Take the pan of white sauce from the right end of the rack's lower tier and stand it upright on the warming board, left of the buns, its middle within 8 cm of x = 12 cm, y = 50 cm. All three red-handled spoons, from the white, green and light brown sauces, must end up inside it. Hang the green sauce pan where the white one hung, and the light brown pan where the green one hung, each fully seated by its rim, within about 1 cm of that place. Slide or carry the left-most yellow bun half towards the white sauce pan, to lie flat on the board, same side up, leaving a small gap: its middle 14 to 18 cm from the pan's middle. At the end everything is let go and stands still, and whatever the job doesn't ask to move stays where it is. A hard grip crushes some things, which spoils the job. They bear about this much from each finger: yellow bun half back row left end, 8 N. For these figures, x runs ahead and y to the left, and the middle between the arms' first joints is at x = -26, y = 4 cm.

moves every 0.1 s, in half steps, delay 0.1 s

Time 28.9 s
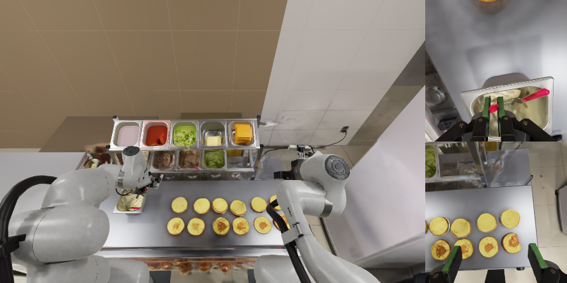C546 R582685370498587549600502499090e567645220 L406748387491600502484500401013e414617289

L483528504
L485524504
L489516505
L490514503
L492514503
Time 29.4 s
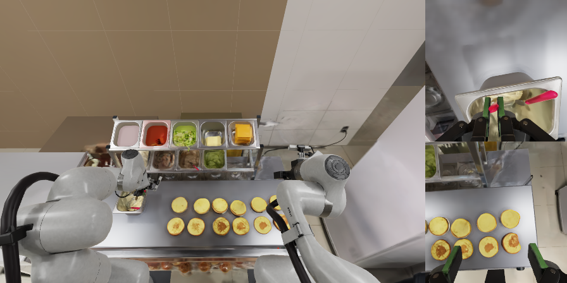C546 R582685370498587549600502499090e567645220 L403753388491600502484500401013e413617293

L492514503
L491512505
L494508503
L497502504
L500500502500500500517
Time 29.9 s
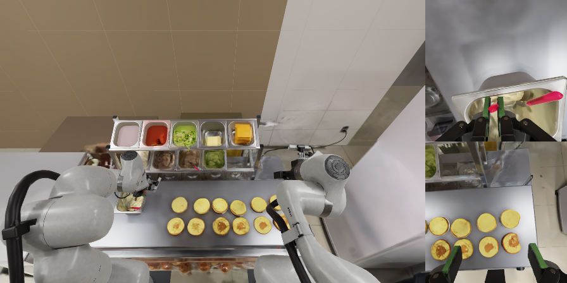C546 R582685370498587549600502499090e567645220 L402755388491600502484500401013e413618295

L500498502500500500517
L500498502500500500516
L500498502500500500507
hold
hold
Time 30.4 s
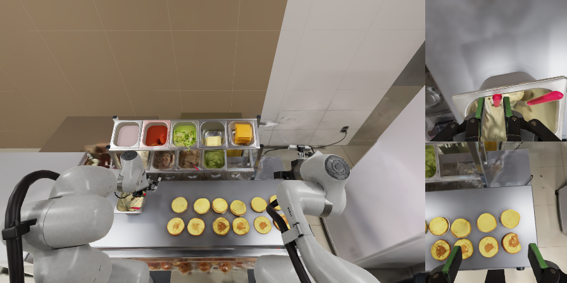C546 R582685370498587549600502499090e567645220 L402755388491600502484501401030e413617293

hold
L504474503
L508450503500502502500
L531434510500510502505
L549440514501516504505
L560466522503520506500
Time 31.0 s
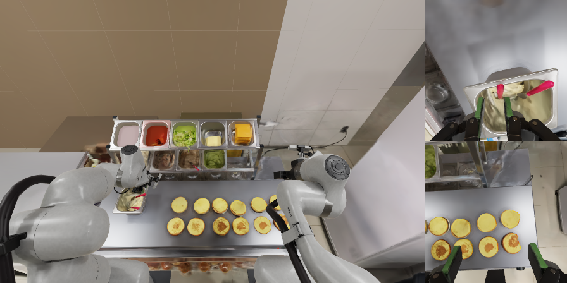C546 R582685370498587549600502499090e567645220 L407743390490599503477501403035e414617288

L559484524503522506500
L559494524503524506500
L561494528505524507500
L563494528505524507500
L565496527505526507500
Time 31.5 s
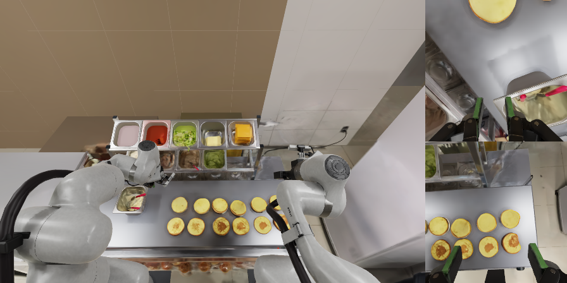C546 R582685370498587549600502499090e567645220 L424740396486599510456503410035e416617289

L561496526505524507500
L561496526505524507500
L563494528505524507500
L563494528505524507500
L563496528505524507500
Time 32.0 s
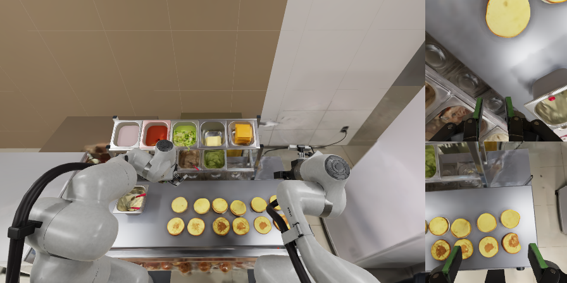C546 R582685370498587549600502499090e567645220 L441738403484597518436503423035e420617293

L563496528505524507500
L563496528505524507500
L562500532505522505505
L560502534503522504505
L560504536503520504500
